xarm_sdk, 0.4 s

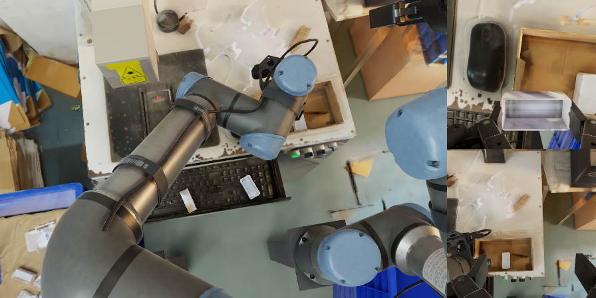R 382 -336 502, 47 -1 -88, 1 -100 2, 87. L 373 -169 118, 10 1 -99, 14 -99 1, 65. Camera 78 8 1013, 25 -4 -97, -17 -99 0
right.set_servo_cartesian([381.8, -336.0, 501.7, 179.0, -27.8, 1.2])
right.set_gripper_position(849)
left.set_servo_cartesian([373.2, -168.7, 118.3, 179.5, -6.0, 7.9])
left.set_gripper_position(632)

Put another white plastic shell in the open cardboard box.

right.set_servo_cartesian([381.8, -336.0, 501.8, 179.0, -27.8, 1.1])
left.set_servo_cartesian([433.8, -262.0, 70.2, 179.6, -5.2, 3.0])
left.set_gripper_position(237)
